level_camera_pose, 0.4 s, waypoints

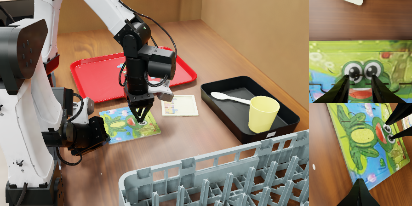R -127 552 621, 49 62 62, 82 -57 -8, 0. L -45 549 715, 1 100 0, 31 -1 -95, 26. Camera 570, 0 58 82, 100 0 0
R468638405549562562582443492000 L489637429501600500531499405026

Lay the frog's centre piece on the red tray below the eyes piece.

R468640404547564561583444495000 L488640429498600501531501405025
